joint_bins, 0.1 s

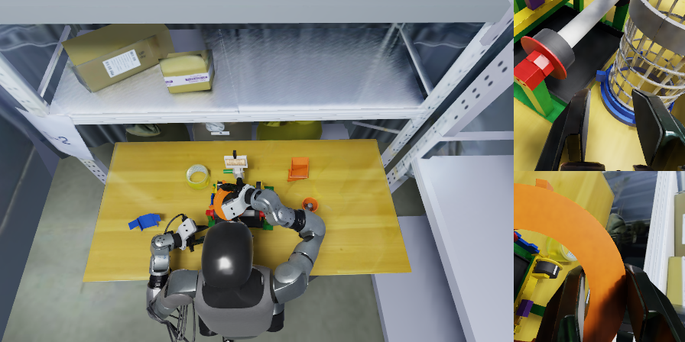R joints -77 -40 29 -35 -9 36 66, 283 49 284, 40 77 -50, 50 27 82, 25. L joints 3 32 23 -43 -13 47 -74, 194 114 113, 37 -82 -44, -88 -46 11, 31. Camera -82 -38 1116, 46 -2 -89, 0 -100 2

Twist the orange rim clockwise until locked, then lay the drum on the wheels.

120 129 129 131 134 131 137 0 142 124 125 133 135 105 128 94
